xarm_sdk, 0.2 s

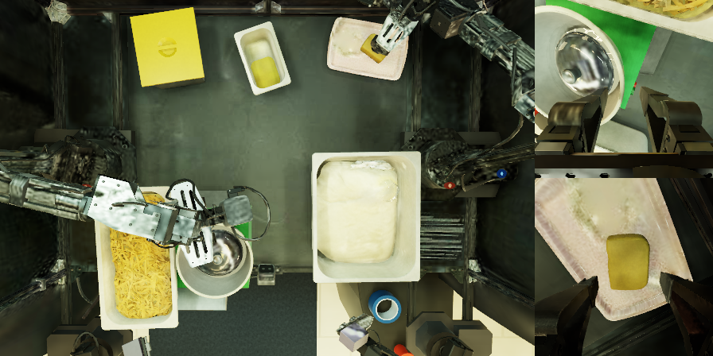R 332 -302 83, 5 10 -99, 81 -59 -2, 62. L -127 134 246, -20 -7 -98, 93 29 -21, 37. Camera 0 -1 871, -5 0 -100, 0 -100 0
right.set_servo_cartesian([332.0, -302.1, 83.2, -178.9, -6.1, 54.1])
right.set_gripper_position(844)
left.set_servo_cartesian([-127.3, 133.7, 245.6, -168.1, 0.3, 107.3])
left.set_gripper_position(506)

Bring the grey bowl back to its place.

right.set_gripper_position(850)
left.set_servo_cartesian([-132.5, 135.5, 219.3, -168.5, -0.4, 107.1])
left.set_gripper_position(511)
